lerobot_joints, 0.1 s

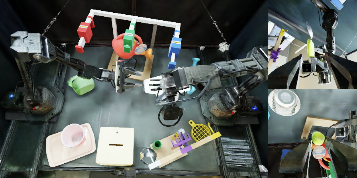R joints 17 0 -8 -21 97 -80, -25 -102 284, 34 11 -94, -10 99 8, 20. L joints 20 19 38 -146 77 31, 45 -30 214, -25 -93 25, 69 1 72, 37. Camera -317 -1 840, 45 -1 -89, 2 -100 2
{"right_j1.pos": 16.5, "right_j2.pos": -0.5, "right_j3.pos": -8.2, "right_j4.pos": -21.0, "right_j5.pos": 97.1, "right_j6.pos": -79.7, "right_grip.pos": 33, "left_j1.pos": 20.0, "left_j2.pos": 19.3, "left_j3.pos": 38.2, "left_j4.pos": -146.4, "left_j5.pos": 76.7, "left_j6.pos": 30.6, "left_grip.pos": 60}

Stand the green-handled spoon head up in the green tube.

{"right_j1.pos": 16.5, "right_j2.pos": -0.9, "right_j3.pos": -8.1, "right_j4.pos": -21.2, "right_j5.pos": 96.9, "right_j6.pos": -79.5, "right_grip.pos": 0, "left_j1.pos": 20.0, "left_j2.pos": 19.3, "left_j3.pos": 38.2, "left_j4.pos": -146.4, "left_j5.pos": 76.7, "left_j6.pos": 30.6, "left_grip.pos": 62}
